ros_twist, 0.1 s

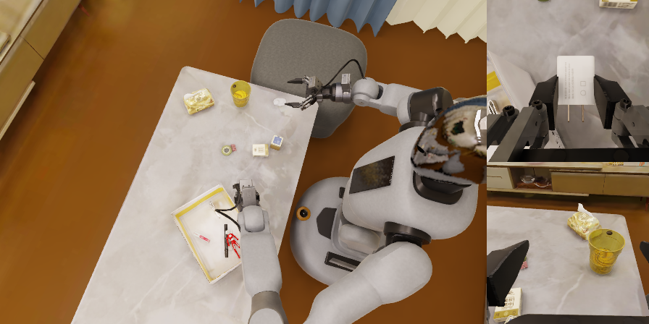R 381 -352 264, 95 14 -28, 14 -99 -1, 98. L 430 42 144, 23 -51 -83, -92 -39 -1, 32. Camera 361 324 1360, 8 -30 -95, -96 -29 1

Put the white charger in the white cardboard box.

right_twist: {linear: {x: 0.000, y: 0.000, z: 0.000}, angular: {x: 0.00, y: 0.00, z: 0.00}}
right_gripper: {position: 0.098}
left_twist: {linear: {x: 0.055, y: 0.105, z: 0.066}, angular: {x: 0.07, y: -0.02, z: -0.16}}
left_gripper: {position: 0.000}
